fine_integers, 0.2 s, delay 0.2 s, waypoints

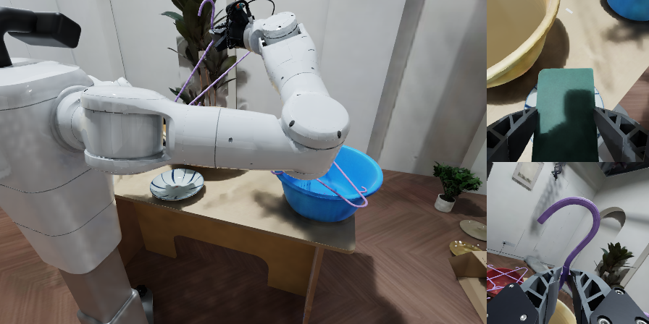R 482 -109 559, 40 92 3, 82 -37 44, 14. L 389 44 171, 37 -32 -87, -65 -76 1, 58. Camera -286 -516 637, 79 33 -51, 38 -92 0
48183,-10882,55867,-13153,-13679,-18336,1353,38871,4415,17082,26959,-9948,7058,5759

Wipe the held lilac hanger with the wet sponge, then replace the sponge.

47458,-11280,56098,-12816,-13977,-18538,0,39179,4370,18694,26905,-9997,7272,1702
